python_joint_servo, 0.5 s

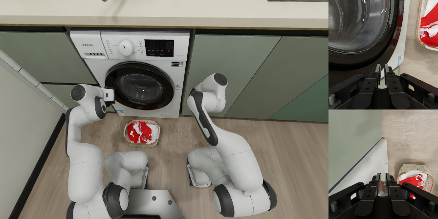R joints 5 -54 0 -147 16 112 55, 341 -164 384, 29 27 -92, -95 18 -25, 11. L joints 1 -54 15 -147 1 126 62, 383 346 412, 53 -8 -84, -84 4 -54, 8. Camera -179 9 1151, 52 -1 -86, -5 -100 -2
right.servo_j([0.092, -0.936, 0.005, -2.573, 0.272, 1.959, 0.965])
right.gripper.move(0.011)
left.servo_j([0.019, -0.938, 0.256, -2.573, 0.009, 2.194, 1.074])
left.gripper.move(0.008)

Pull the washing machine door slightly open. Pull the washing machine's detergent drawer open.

right.servo_j([0.123, -0.946, 0.061, -2.485, 0.409, 2.083, 1.097])
right.gripper.move(0.000)
left.servo_j([-0.096, -0.958, 0.441, -2.465, -0.062, 2.395, 1.263])
left.gripper.move(0.000)
